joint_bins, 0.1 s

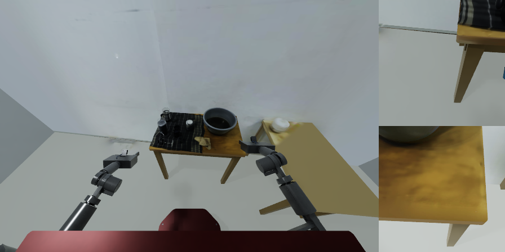R joints 115 -88 72 77 -8 -54 -157, 525 -374 249, 75 -1 -66, -2 -100 -1, 74. L joints -78 -88 105 -101 20 43 -23, 473 383 193, 76 2 -65, 0 -100 -2, 74. Torso joints 333. Base. Camera 61 1 897, 69 0 -73, 0 -100 0

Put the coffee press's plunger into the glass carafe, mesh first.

128 128 128 128 128 128 128 255 128 128 128 128 128 128 128 255 128 132 127 126
